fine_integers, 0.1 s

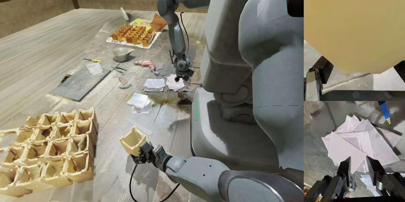R 151 -444 87, 5 -53 -85, 38 79 -48, 29. L 349 226 73, 74 -42 -52, -49 -87 1, 85. Camera 198 572 809, 12 -70 -70, -98 -17 0
15110,-44393,8685,5464,28264,-8002,2907,34884,22625,7253,24533,-6315,13776,8453

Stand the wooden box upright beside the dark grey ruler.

11769,-43651,8412,4467,28104,-6418,2970,34887,19856,7580,23366,-8196,13243,4380
